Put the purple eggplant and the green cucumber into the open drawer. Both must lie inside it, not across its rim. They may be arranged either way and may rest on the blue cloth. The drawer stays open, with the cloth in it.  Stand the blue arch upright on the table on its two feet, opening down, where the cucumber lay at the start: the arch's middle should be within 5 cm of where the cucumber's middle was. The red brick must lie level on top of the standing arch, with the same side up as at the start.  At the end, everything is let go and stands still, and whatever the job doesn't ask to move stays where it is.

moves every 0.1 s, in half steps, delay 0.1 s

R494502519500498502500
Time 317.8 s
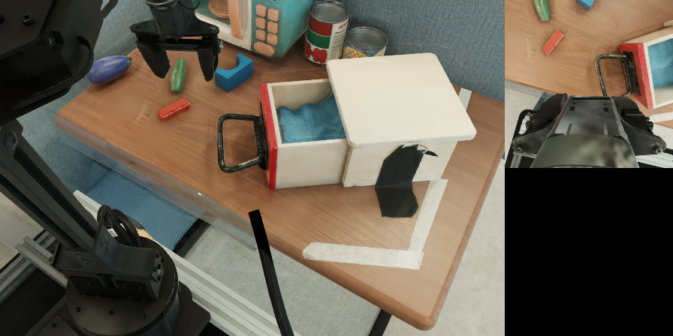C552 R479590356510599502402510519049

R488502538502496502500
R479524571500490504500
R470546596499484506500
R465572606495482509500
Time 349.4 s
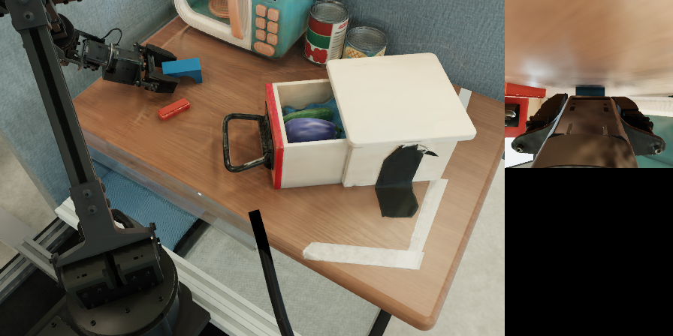C552 R468621390585549516520497402048

R496498502
hold
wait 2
R504482498499500506500
R510466495493500511500
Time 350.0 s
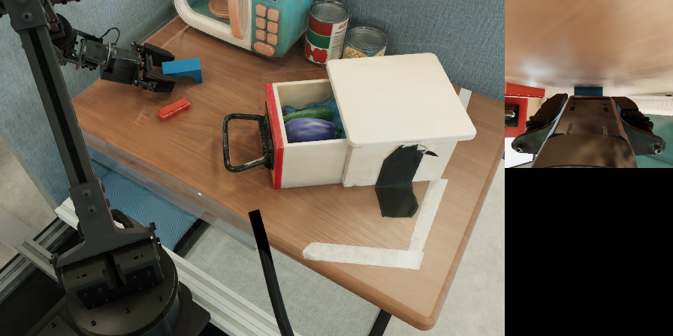C552 R468620391584551517522497402048

R508438495489492525500
R507416491486488540500
R512428481483486550492
R519450470482484554492
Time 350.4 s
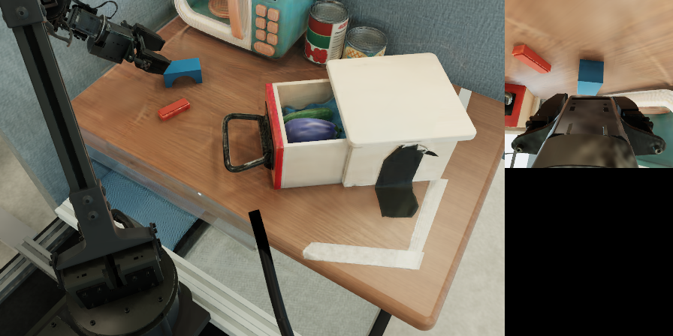C552 R466609389567572518534492406045

R522484457480484553495
R523508453481486550500
R523522453481488548500
R523530453481488544500
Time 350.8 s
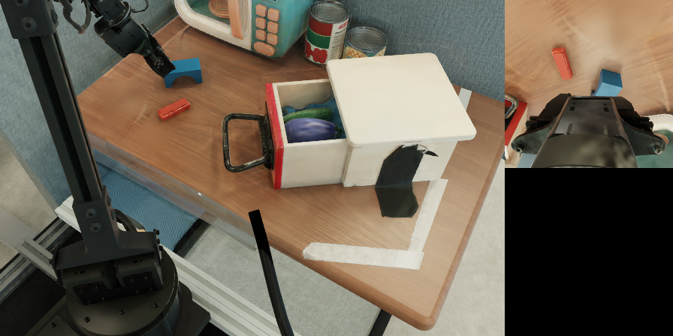C552 R469611381532594510551492414041

R522536459482490540500
R520540464482492538500
R517532474487494530500
R516524482490498519500
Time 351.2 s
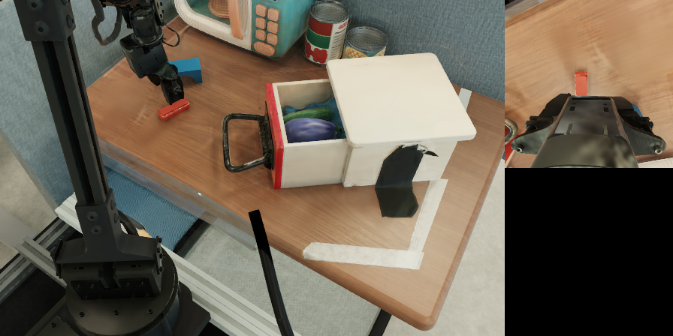C552 R471617375505600502561498421041

R511516489493500509500
R509510491
R505504493
R506502495
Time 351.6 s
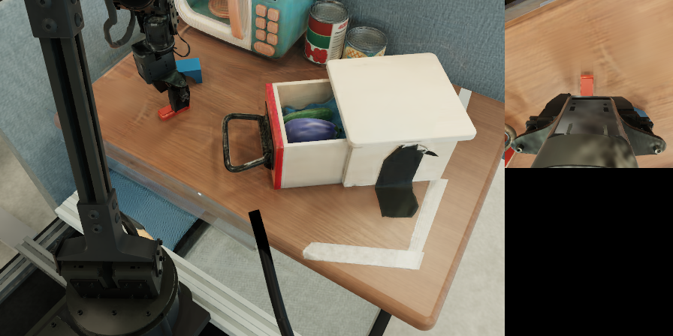C552 R472619374501600500561499421041

R505504493
R504504496
R502502496
hold
hold
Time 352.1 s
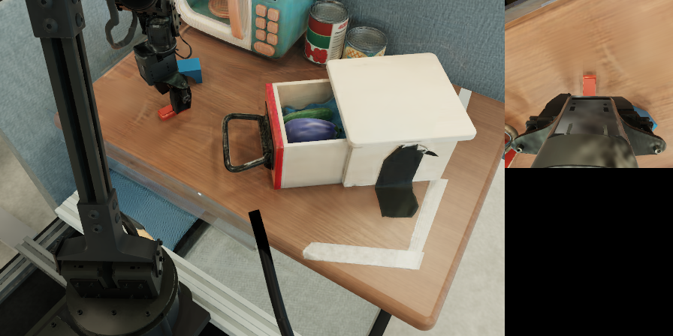C552 R472620374501600499561498421041

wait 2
R500512500
R500522498
R500526498
R500522500
R500512502502500500460
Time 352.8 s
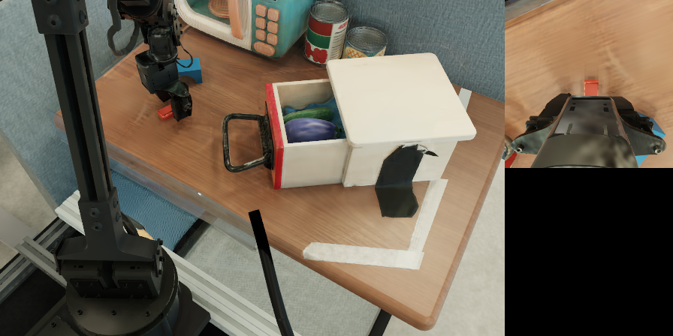C552 R472624373501600498561498421041

R500504500502500500460
R500502500500500500475
R500500502500500500486
R500500502502500500486
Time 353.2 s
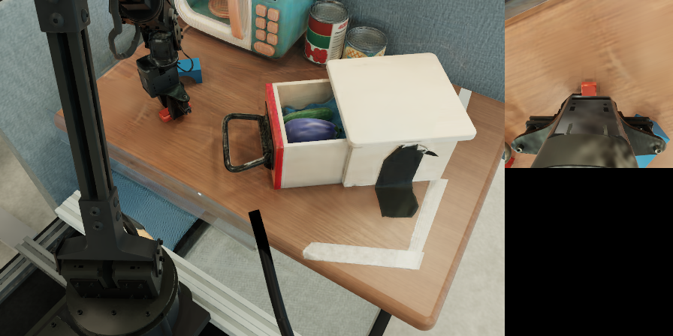C552 R472624373501600498561498421015

R500500502502500500486
R501480510502506500490
R504458518502512500490
R506442540502530498490
R509428563504546498490
R508450578504546498490
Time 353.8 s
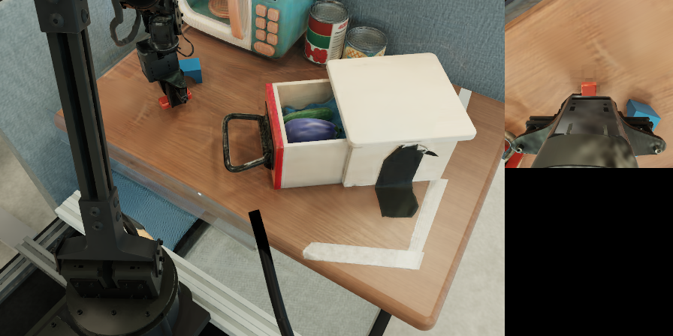C552 R472614381500600498539498408015

R509478582504544500490
R506510556502528500490
R505526532502512498490
R503522514500506498490
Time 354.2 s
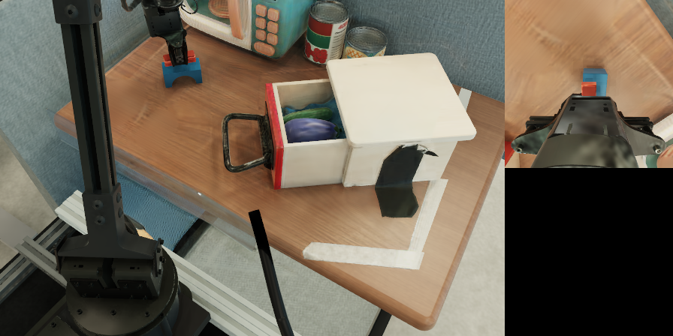C552 R473615390500600498523498403015

R502514502
hold
hold
R500496504
